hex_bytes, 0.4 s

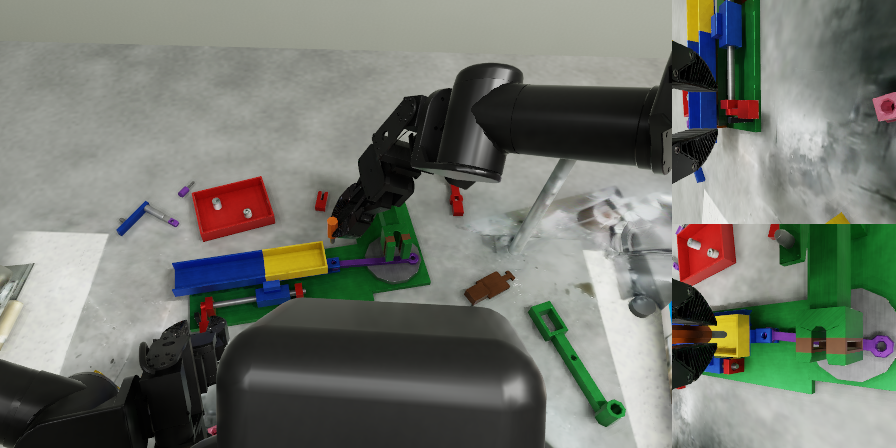R 8 697 498, -49 87 -8, 17 1 -98, 15. L -204 736 340, -13 72 68, -98 0 -18, 34. Camera 833, 0 81 59, 100 0 0

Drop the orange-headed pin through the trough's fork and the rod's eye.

8718028C4800800800FF1800800800800800800ABA
